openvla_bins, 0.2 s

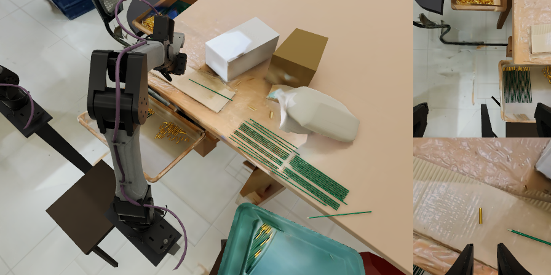R -107 -246 914, 12 -9 99, 98 18 -10, 19. L -490 -461 763, 32 8 94, 77 55 -31, 90. Camera 785, 0 -46 -89

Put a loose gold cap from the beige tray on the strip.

128 127 128 129 126 127 57 128 128 128 128 128 128 255
